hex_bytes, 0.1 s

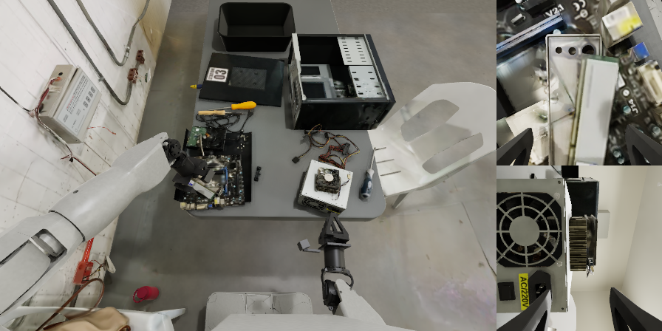R 263 754 218, 8 -1 100, 0 -100 -1, 49. L -174 815 365, 32 94 -13, -42 1 -91, 76. Base. Head 0 62. Camera 855, 0 88 47, 100 0 0

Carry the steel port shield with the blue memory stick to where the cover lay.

80080080080080080071580C7F480E8068068042B1800800800800800
